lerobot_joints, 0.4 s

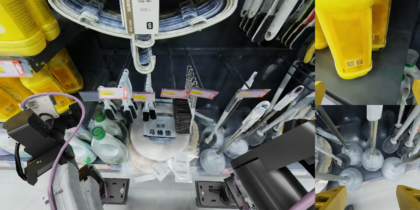R joints -72 65 58 -61 -33 -53, 158 -430 479, 61 -13 -78, -22 -98 -1, 55. L joints 44 24 17 -6 17 3, 219 371 492, 88 43 -23, 44 -90 1, 94. Camera -58 6 862, 63 3 -77, 3 -100 -1
{"right_j1.pos": -72.2, "right_j2.pos": 65.3, "right_j3.pos": 57.6, "right_j4.pos": -60.5, "right_j5.pos": -33.1, "right_j6.pos": -53.2, "right_grip.pos": 58, "left_j1.pos": 43.9, "left_j2.pos": 24.5, "left_j3.pos": 17.1, "left_j4.pos": -6.3, "left_j5.pos": 17.3, "left_j6.pos": 3.4, "left_grip.pos": 100}

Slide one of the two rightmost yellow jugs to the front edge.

{"right_j1.pos": -72.2, "right_j2.pos": 65.3, "right_j3.pos": 57.6, "right_j4.pos": -60.5, "right_j5.pos": -33.1, "right_j6.pos": -53.2, "right_grip.pos": 59, "left_j1.pos": 39.1, "left_j2.pos": 32.0, "left_j3.pos": 10.4, "left_j4.pos": 18.0, "left_j5.pos": 4.8, "left_j6.pos": 0.1, "left_grip.pos": 100}
